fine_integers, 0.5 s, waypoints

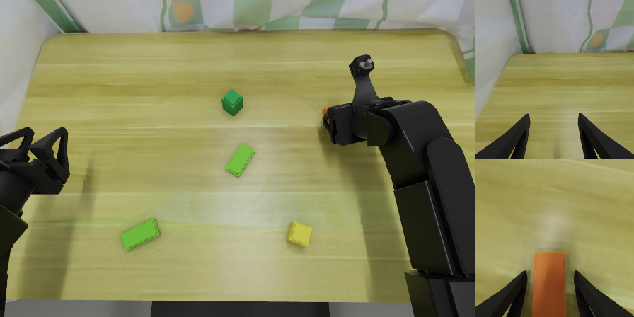R 538 -191 19, 52 16 -84, 27 -96 -2, 51. L 443 316 123, 93 3 -37, 3 -100 -1, 52. Camera 290 3 473, 32 2 -95, 3 -100 -1
53763,-19066,1853,-29029,-3917,-8515,5094,44293,31627,12323,-25832,-235,-17450,5179

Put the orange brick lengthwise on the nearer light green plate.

53758,-19114,1809,-29114,-4006,-8526,1754,44297,31627,12327,-25831,-236,-17451,5215
